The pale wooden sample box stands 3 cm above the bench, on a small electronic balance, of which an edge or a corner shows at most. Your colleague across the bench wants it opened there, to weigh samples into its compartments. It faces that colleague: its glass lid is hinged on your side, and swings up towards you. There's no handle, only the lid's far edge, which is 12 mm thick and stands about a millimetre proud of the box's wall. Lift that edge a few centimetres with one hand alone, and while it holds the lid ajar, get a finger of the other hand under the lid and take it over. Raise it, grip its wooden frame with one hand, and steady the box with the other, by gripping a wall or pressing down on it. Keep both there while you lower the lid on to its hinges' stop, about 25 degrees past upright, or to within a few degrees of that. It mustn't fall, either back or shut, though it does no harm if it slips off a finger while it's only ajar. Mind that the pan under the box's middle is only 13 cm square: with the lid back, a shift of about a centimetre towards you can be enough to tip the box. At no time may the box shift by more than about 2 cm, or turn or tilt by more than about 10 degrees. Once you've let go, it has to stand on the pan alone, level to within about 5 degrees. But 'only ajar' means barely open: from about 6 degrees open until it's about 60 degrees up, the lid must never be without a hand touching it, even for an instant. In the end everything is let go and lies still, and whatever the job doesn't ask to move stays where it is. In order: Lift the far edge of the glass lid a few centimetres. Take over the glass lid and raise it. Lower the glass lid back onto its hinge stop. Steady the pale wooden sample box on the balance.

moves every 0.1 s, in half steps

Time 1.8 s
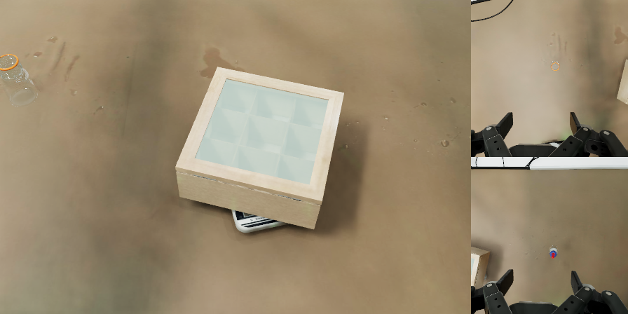C554 R642582424499600503600501496090e632526303 L385582419497600494598502482090e370525304

R483508496498496506500 L523508498500508500500
R468518494497494515500 L546518499500518500500
R442534491494490527493 L585534498501530498493
R427542488494486534493 L604544498501538498493
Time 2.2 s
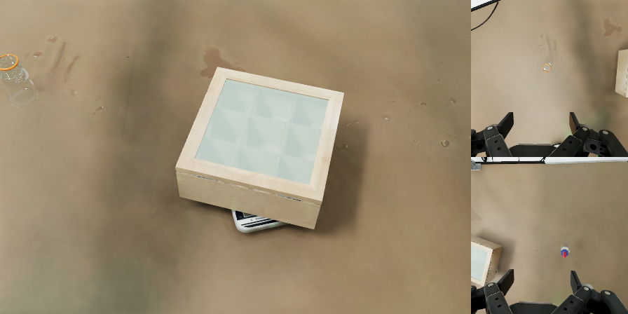C554 R633587422485599500599515502086e632526304 L398586418497600495594501465085e372525305

R416550486494484539489 L621550497501542498489
R413552484493484541495 L626552496501546498495
R412556486493484543490 L625556498501548498490
R412558486493484543495 L624558499501546498495
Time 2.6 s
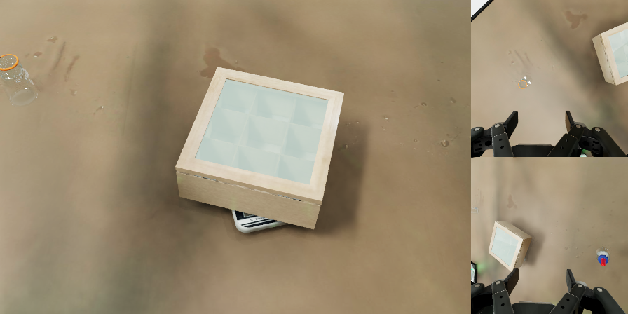C554 R617597419460591492591540511078e632526306 L422596417497600496578500438077e376526308

R413558487493484541489 L624558499501546498489
R413556487493484541495 L624556499501548498495
R415558488492482542490 L624558499501548498490
R419562486493484543495 L623560501501546498495
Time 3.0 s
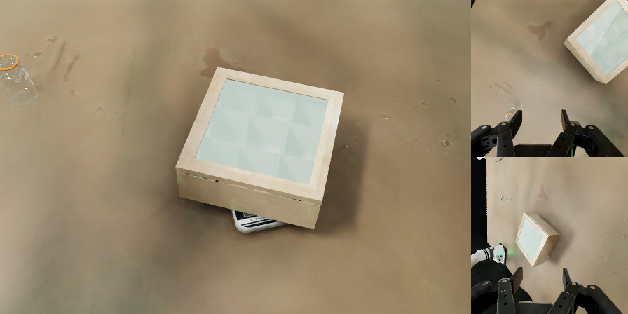C554 R596611415434572479569570518064e633530316 L452611415497600497547499412063e383531319

R420564487493484543490 L621564500501546498489
R420562487494484542495 L620564502501546498495
R426566490493484541490 L619568501501546498490
R429568492492484542494 L620570502501548498495
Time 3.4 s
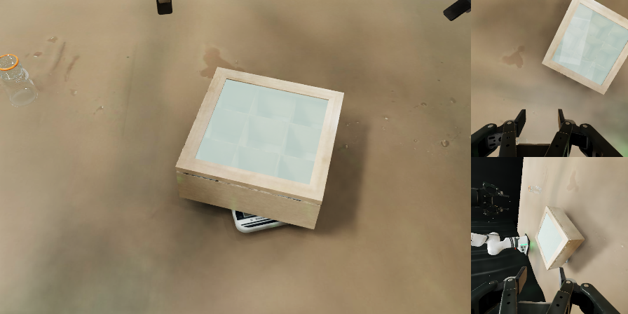C554 R579626412419547466543588521053e635539330 L478626414498600498513499401053e393541330

R432570492492482542490 L616576501501548498489
R433572493492482542495 L612578503501546498494
R441572495494484539491 L602582504501544498490
R448570495494486539495 L596582503501544498500
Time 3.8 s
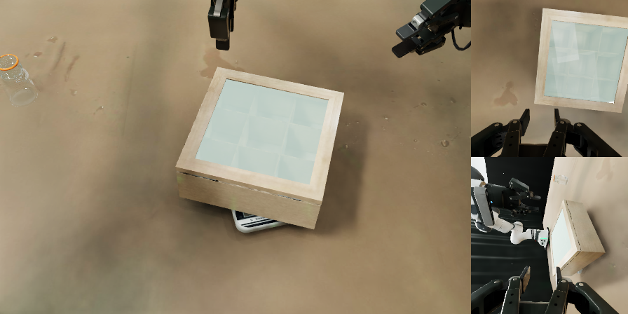C554 R566642409414520454512597519042e637556346 L500643414499600499478499402041e405556339

R462560499498492522495 L574570503501524498500
R470552502498498506500 L557560504
R480528501 L532540506
R485520497 L522528502
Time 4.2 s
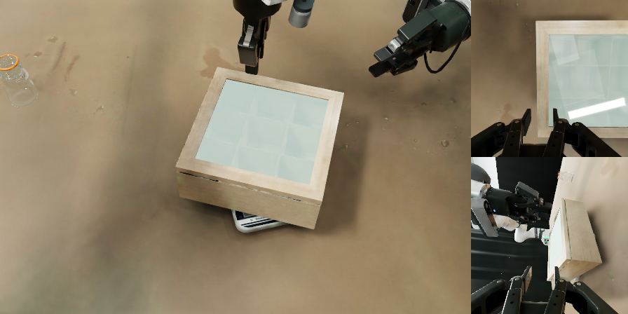C554 R560652408414514451506598518040e636566353 L511656413500600499472499404039e414569342

R496514500 L509510504
R500506500 L502500504
R501496503
R500496500
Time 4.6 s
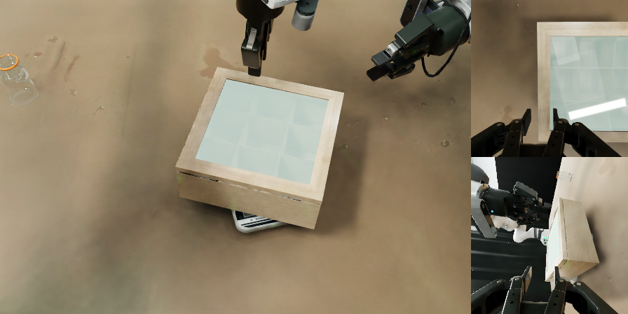C554 R560653408414514452506598518040e636567353 L512656414500600499472499404039e415570342

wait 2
L500506500
L500512500
L500514500
L502514501
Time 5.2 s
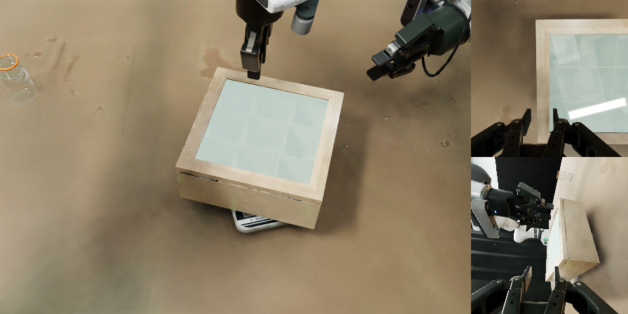C554 R560653408414514452505598518040e636567353 L511658413499600499472499404039e415570343

L500514500
L500514500
L502514501
L502514501
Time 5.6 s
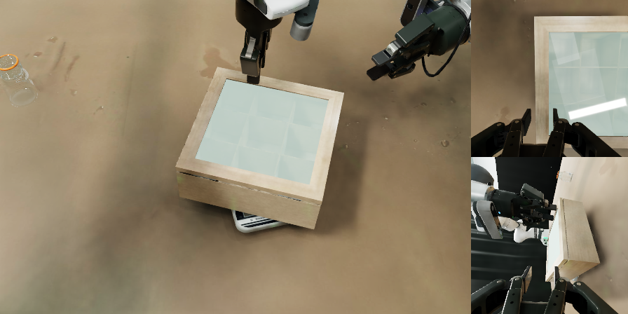C554 R560653408414514452505598518040e636567353 L511661413499600500472499404039e415571343

L502512501
L502512501
L502510501
L502510501
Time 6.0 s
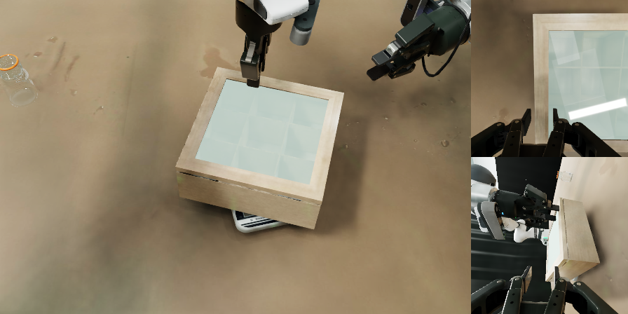C554 R560653408414514452505598518040e636567353 L511663413499600499472499404039e415571343

L502508501
L501506503
L501506503
L502508501
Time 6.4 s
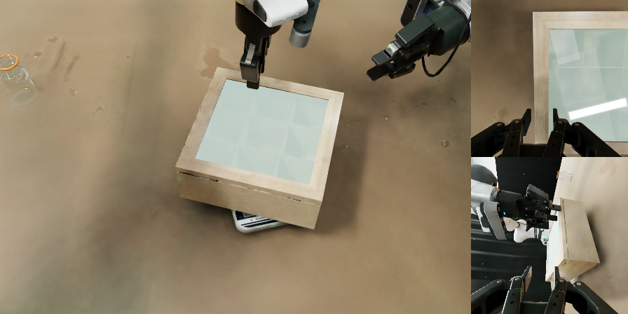C554 R560653408414514452505598518040e636567353 L511664413499600500472499404039e415572343

L502508501
L502508501
L500500500
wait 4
R498500499 L501500503500500500460
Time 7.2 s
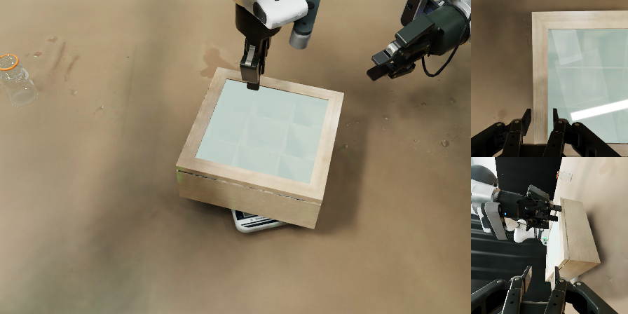C554 R560653408414514452505598518040e636567353 L511664413500600500472500404038e415572343

R497500498 L501502503500500500460
R491502496 L501502503500500500463
R487502494 L502502501500502500473
R484504492 L501496498503502499475
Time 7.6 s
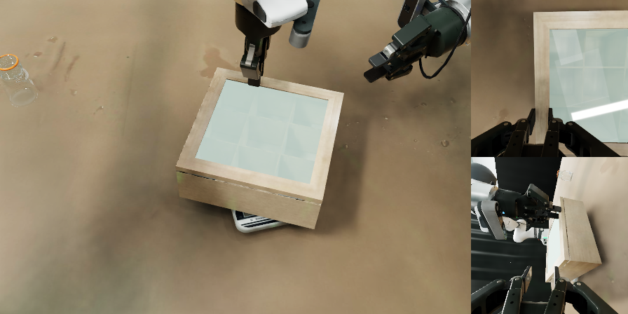C554 R558653407414514451506598518040e636566353 L511664414500600500472500404024e415571343

R482502491 L501490498504500498475
R481502493 L500478500511500498475
R481502493 L500466500515500495490
R483502494 L498458496520500494490
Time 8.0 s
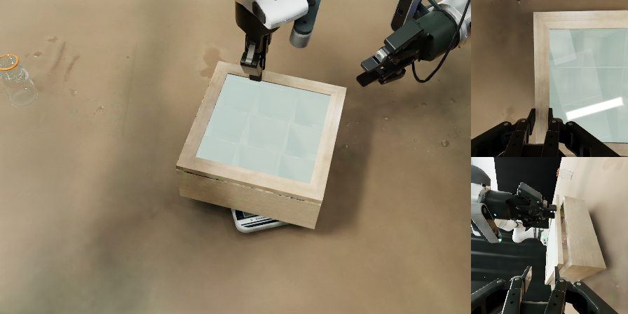C554 R555654405414514451506598518040e634566353 L512659414502600508471509405024e412565341

R485502493 L494460494519498493490
R489502495 L496470495515498495490
R492502497 L498478496509500497490
R496500500 L498490499
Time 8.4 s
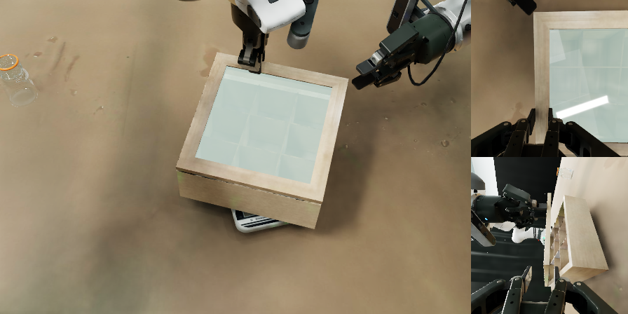C554 R553654404414514451506598518040e634565352 L511654413505598517472518406024e409557338

L498494499
L499496502
L499496502
L499496502
L499496502
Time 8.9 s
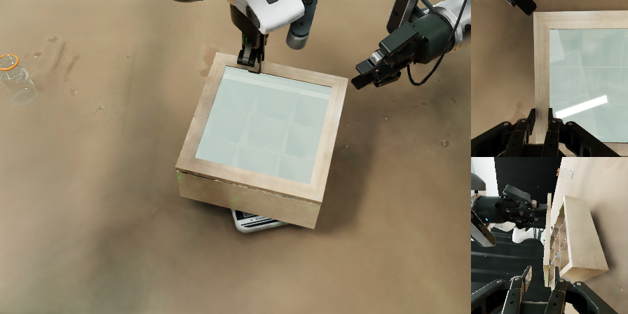C554 R553654404414514452506598518040e634565352 L511654413505598518472519406024e409557337

L500496500
hold
hold
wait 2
R488504497
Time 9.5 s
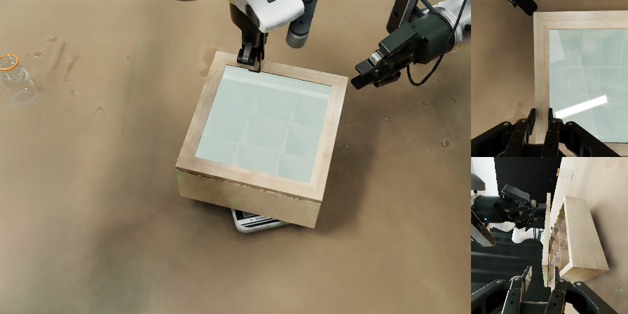C554 R552654404414514452506598518040e633565352 L511654413505598518472519406024e409557337

R475506491
R460510481
R456510476
R469506482
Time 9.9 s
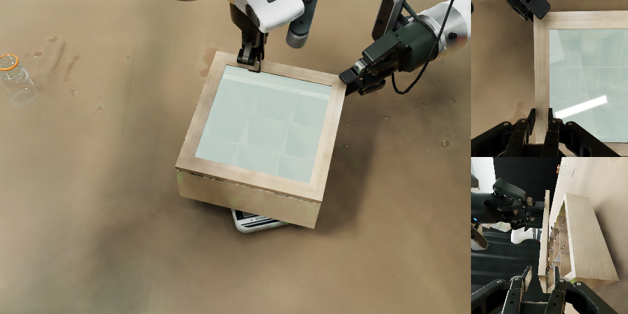C554 R545656400414514451505598518040e630564352 L511654413505598518472519406024e409557337

R480502490
R495500497500502500460
R500500500500502500460
R502500501500500500463
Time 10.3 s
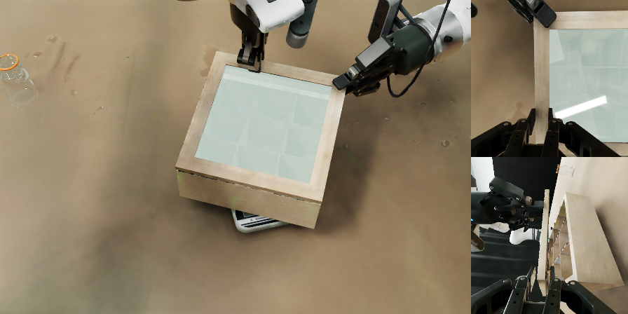C554 R543656400413514452506598518027e630564352 L511654413505598518472519406024e409557337

R502498501499500502473
R500500500499500502483
R500500500500500500488
R500500500500500500488
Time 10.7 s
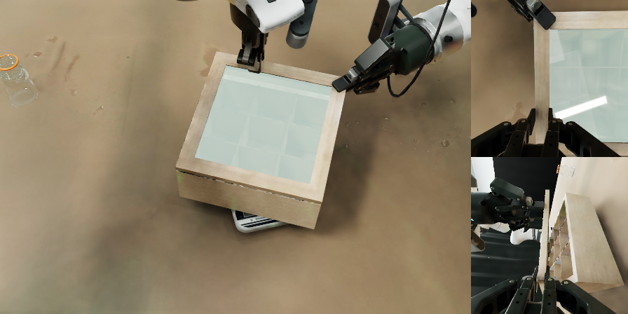C554 R543656400413514452506598518013e630564352 L511654412505598518472518406024e409557337

R500500500500500500488 L501498503502500501515
L499498502502500501515
L500486500502500501521
L497478498500500500515
